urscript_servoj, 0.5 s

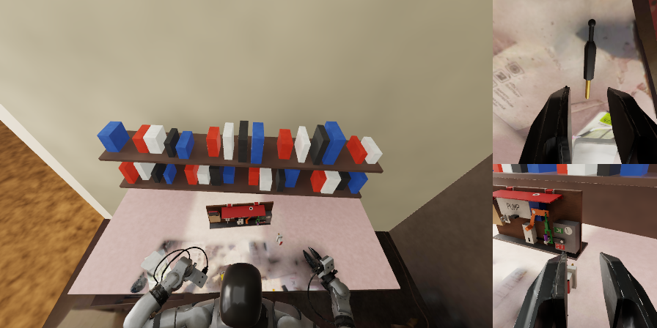R joints 47 -68 -32 -16 79 -18 42, 236 -267 183, 85 53 -4, 53 -85 -1, 24. L joints 61 89 66 -49 4 14 -80, 142 250 71, 6 9 -99, -92 39 -3, 27. Camera -69 12 1021, 70 1 -72, 4 -100 3
servoj([0.8145, -1.1781, -0.5544, -0.2733, 1.3831, -0.3182, 0.7340]) # right
rq_move(180) # right
servoj([1.0703, 1.5505, 1.1554, -0.8571, 0.0632, 0.2363, -1.3985]) # left
rq_move(168) # left

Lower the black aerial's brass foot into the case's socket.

rq_move(177) # right
servoj([1.0874, 1.5420, 1.1522, -0.8602, 0.0511, 0.2372, -1.3947]) # left
rq_move(167) # left
